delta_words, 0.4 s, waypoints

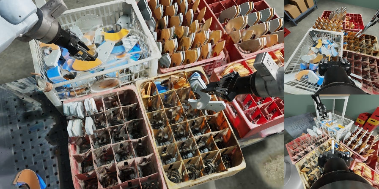R 197 701 393, -60 73 32, 48 0 88, 12. L -175 686 520, 42 87 25, 50 1 -86, 47. Camera 987, 0 88 47, 100 0 0

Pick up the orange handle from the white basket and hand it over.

R right 1 tipaway 0 close 12 L left 24 down 55 away 26 ccw 1 tipleft 1 open 1
